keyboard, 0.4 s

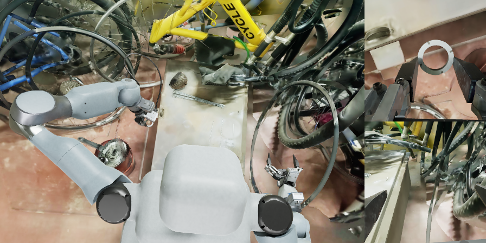R 428 1107 244, 8 31 95, 100 -1 -8, 101. L -151 1217 420, 16 99 -6, -40 1 -92, 40. Camera 1526, 1 94 33, 100 -1 0

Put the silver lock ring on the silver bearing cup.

L> a100 f9 s55 q4 x11
